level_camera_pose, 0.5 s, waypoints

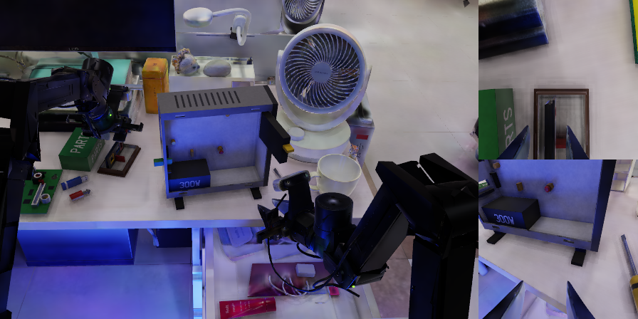R 95 637 626, -56 28 78, 82 8 56, 34. L -264 644 841, 8 87 48, 99 0 -16, 30. Camera 699, 3 64 77, 100 -5 0
R524659406444528578582508556034 L434661460508587548599500484030

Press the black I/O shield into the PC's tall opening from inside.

R507656402431518570572512568020 L434666462508588547599500483016
